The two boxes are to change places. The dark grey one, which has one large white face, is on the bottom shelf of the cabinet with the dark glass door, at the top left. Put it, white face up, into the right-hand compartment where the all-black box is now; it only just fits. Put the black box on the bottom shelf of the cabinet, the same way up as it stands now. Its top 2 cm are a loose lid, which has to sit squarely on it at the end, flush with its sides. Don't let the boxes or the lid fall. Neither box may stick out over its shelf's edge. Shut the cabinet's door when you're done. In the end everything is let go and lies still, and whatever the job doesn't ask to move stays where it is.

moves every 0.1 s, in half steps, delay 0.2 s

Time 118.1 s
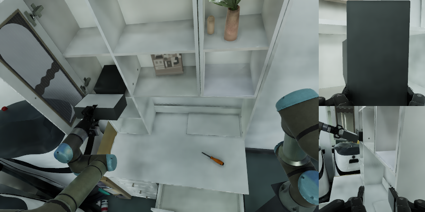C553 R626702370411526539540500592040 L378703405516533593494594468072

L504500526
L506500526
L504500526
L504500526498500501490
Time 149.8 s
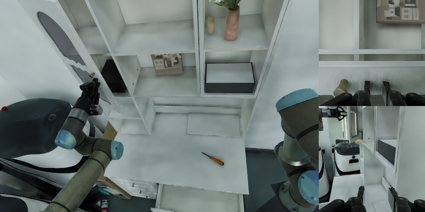C553 R626702370411526539540500592040 L398654411521500598500600500021

L517498529
L516498529
L517498529500498500500
L516498529
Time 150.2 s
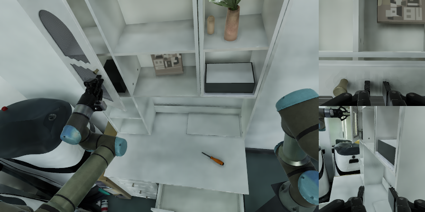C553 R626702370411526539540500592040 L401654416520500598500600500021

L516498529
L513498530500498500500
L514498528
L514498528
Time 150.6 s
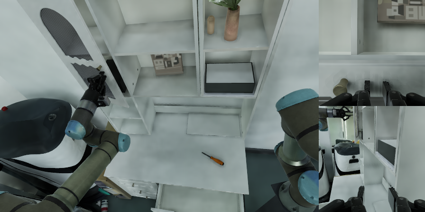C553 R626702370411526539540500592040 L404654422519500598500600500021

L510498525
L509498521
L508498518502498500500
L508498518
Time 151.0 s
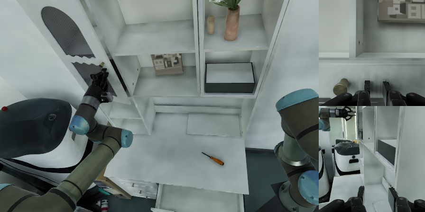C553 R626702370411526539540500592040 L406654426518500598500600500021

L508498518
L506498516
L505498514
L503496511
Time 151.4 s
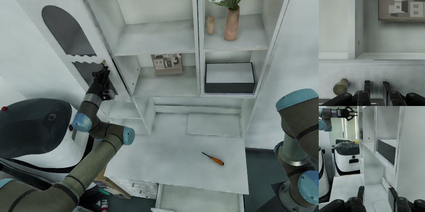C553 R626702370411526539540500592040 L407654429518500598500600500021

L504498509
L502498509
L502500509
L502498509
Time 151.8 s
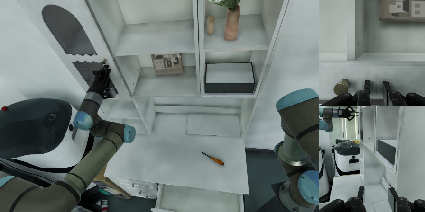C553 R626702370411526539540500592040 L407654431518500598500600500021

L502500509500498500500
L502498509
L502498507
L504498507
